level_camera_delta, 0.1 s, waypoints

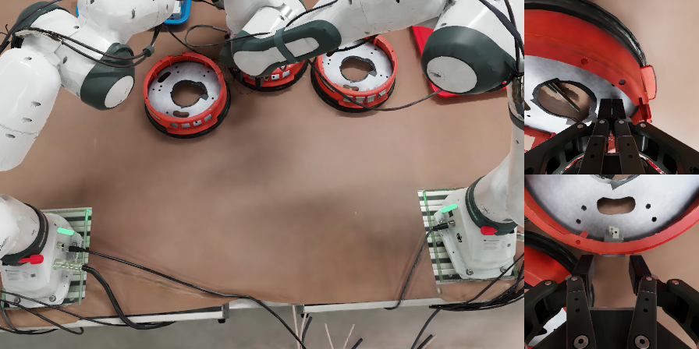R -38 1024 643, 0 100 0, 93 0 -36, 42. L 27 1038 821, 39 92 -8, 26 -3 96, 0. Camera 1085, 0 94 34, 100 0 0

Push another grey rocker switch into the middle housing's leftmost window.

R498497485500502501501 L493528491497502501499
